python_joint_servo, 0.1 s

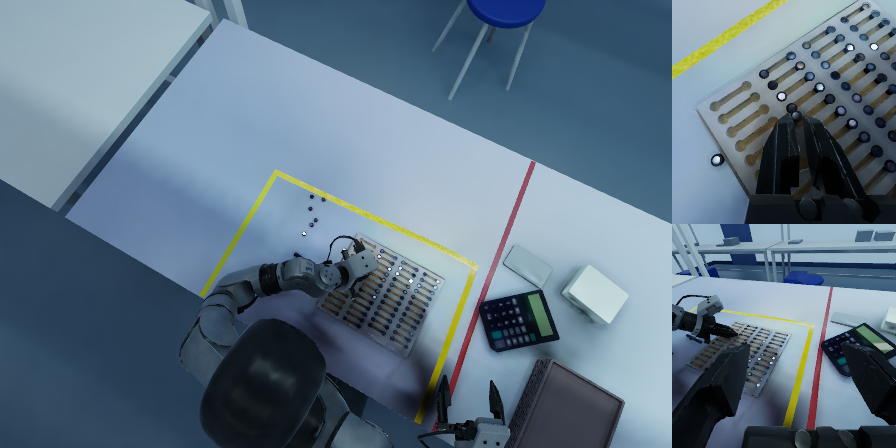R joints 15 -16 -71 -39 24 49 81, 168 -276 197, 88 40 -25, 39 -92 -7, 80. L joints -38 26 -40 -11 -56 59 30, 298 -14 24, 55 -43 -71, -61 -79 1, 9. Camera 104 -38 964, 26 15 -95, 50 -87 0
right.servo_j([0.261, -0.273, -1.243, -0.679, 0.422, 0.850, 1.407])
right.gripper.move(0.080)
left.servo_j([-0.668, 0.461, -0.691, -0.198, -0.981, 1.031, 0.518])
left.gripper.move(0.009)

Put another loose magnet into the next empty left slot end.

left.servo_j([-0.655, 0.456, -0.715, -0.195, -0.959, 1.009, 0.507])
left.gripper.move(0.004)
